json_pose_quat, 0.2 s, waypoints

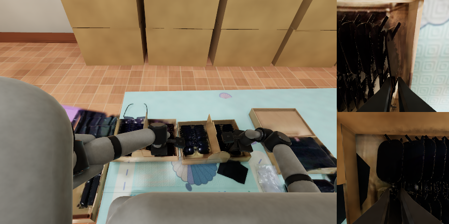R 489 -245 40, 10 34 -93, 99 5 13, 14. L 456 95 44, 0 1 -100, -100 -3 0, 9. Base. Camera 64 60 733, 69 -1 -72, 0 -100 1
{"right": {"position": [0.489, -0.245, 0.040], "rotation": [0.082, -0.669, -0.721, -0.163], "gripper": 0.014}, "left": {"position": [0.456, 0.095, 0.044], "rotation": [0.003, -0.716, 0.698, 0.001], "gripper": 0.009}, "base": [0.000, 0.000, 0.000]}

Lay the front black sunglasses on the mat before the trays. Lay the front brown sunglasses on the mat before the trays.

{"right": {"position": [0.490, -0.243, 0.038], "rotation": [0.083, -0.669, -0.720, -0.163], "gripper": 0.004}, "left": {"rotation": [0.004, -0.716, 0.698, 0.001], "gripper": 0.000}}
